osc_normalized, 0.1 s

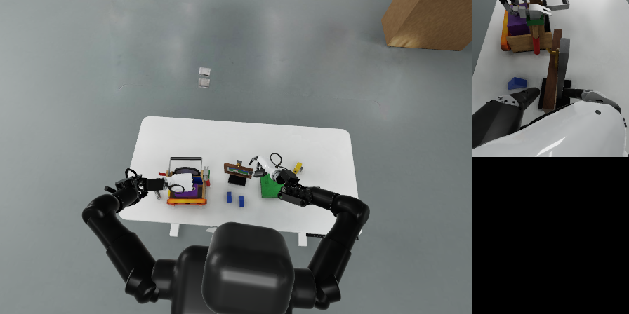R 462 -56 168, 3 77 -64, 100 -7 -4, 30, tips -19 116 201, -19 171 220, -32 110 174, -53 115 167, -72 125 156. L 374 242 94, -1 4 -100, 14 -99 -4, 25, tips 30 114 189, 33 176 200, 39 126 148, 60 131 142, 82 134 135. Camera 37 5 1247, 41 0 -91, 4 -100 1

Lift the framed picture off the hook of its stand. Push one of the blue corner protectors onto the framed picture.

[0.000, 0.000, 0.000, 0.000, 0.000, 0.000, 0.20, 0.000, 0.000, 0.000, 0.000, 0.000, 0.000, 0.000, 0.000, 0.000, 0.000, 0.000, 0.000, 0.000, 0.000, 0.000, 0.009, 0.001, -0.016, -0.003, 0.002, 0.005, 0.99, 0.000, 0.000, 0.000, 0.000, 0.000, 0.000, 0.000, 0.000, 0.000, 0.000, 0.000, 0.000, 0.000, 0.000, 0.000]
